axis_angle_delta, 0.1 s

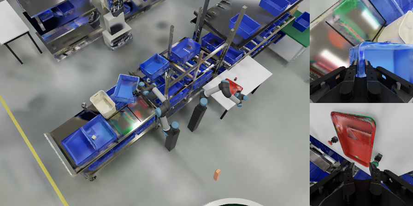R -188 -919 582, 65 -31 -70, -16 84 -52, 39. L 714 483 854, 11 45 -89, 72 58 38, 16. Camera -705 1328 3835, 34 -30 -89, -65 -76 1

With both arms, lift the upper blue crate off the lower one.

right position: 0.0 0.0 0.0; gripper: 3.9
left position: 0.0 0.2 0.0; rotation: -0.05 -0.03 -1.00 0.7; gripper: 0.0
